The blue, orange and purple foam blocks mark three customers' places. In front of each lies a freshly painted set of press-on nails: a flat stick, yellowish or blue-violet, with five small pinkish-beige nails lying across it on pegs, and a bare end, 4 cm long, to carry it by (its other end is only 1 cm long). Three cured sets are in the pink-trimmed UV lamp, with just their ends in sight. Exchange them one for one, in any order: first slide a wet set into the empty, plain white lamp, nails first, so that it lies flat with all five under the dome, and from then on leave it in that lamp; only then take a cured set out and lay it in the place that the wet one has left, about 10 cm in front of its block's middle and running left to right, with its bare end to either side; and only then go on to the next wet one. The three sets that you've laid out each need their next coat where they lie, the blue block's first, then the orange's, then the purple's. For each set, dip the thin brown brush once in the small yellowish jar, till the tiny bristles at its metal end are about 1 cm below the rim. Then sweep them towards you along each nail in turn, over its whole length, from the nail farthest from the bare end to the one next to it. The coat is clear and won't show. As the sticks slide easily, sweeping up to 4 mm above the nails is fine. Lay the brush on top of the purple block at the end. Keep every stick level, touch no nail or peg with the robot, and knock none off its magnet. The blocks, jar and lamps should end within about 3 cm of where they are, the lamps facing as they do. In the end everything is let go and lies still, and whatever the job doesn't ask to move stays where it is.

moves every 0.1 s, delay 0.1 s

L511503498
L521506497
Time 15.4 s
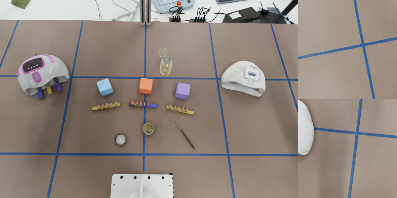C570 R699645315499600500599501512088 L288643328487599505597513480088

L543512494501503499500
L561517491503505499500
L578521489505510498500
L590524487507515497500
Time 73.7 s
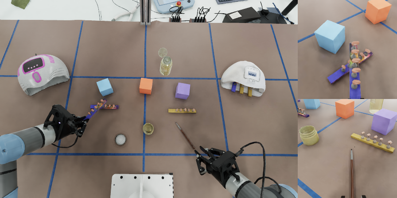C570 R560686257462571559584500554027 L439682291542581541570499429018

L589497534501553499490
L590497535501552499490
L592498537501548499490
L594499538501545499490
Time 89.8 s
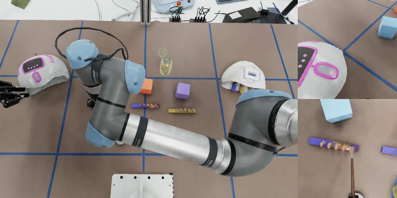C570 R465662294503598482599500516005 L369668317546580538563500423035

R501504490
R498501486
R497500483
R497501483
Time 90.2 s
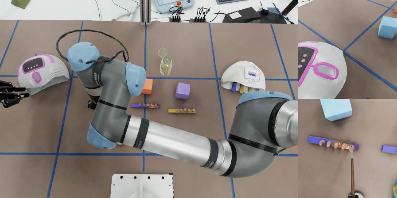C570 R464662292502598482599500516005 L369668317546580538563500423035

R497500483
R497499483
R489495501
R481491519
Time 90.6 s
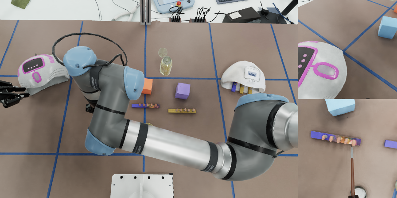C570 R463661289503598482599500516005 L369668317546580538563500423035

R485501525
R491511526
R496512513
R498510500
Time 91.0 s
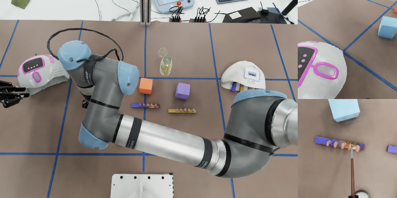C570 R460662294503598482599500516005 L369668317546580538563500423035

R498504491
R497501486
R497500482
R498500482
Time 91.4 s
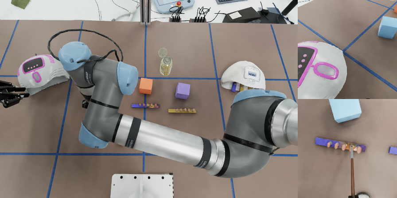C570 R459662292502598482599500516005 L369668317546580538563500423035

R499500482
R499499483
R489495501
R480491519
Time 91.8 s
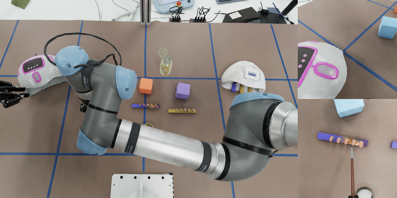C570 R459661289502598482599500516005 L369668317546580538563500423035

R482501524
R488511526
R494512513
R498510500
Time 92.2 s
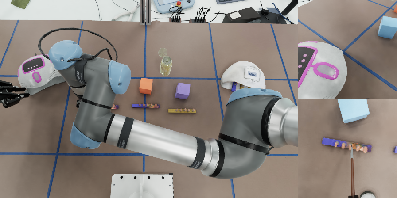C570 R455662294503598482599500516005 L369668317546580538563500423035

R500505491
R500501485
R500500482
R502501481
